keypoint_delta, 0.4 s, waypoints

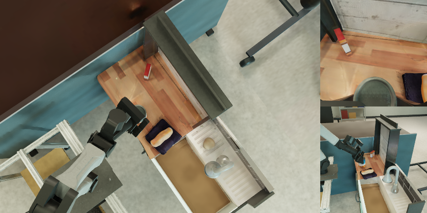R -87 1283 116, 56 63 54, 70 -1 -71, 74. Camera 1339, 0 99 11, 100 0 0

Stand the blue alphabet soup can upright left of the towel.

R494466493500502499500501499
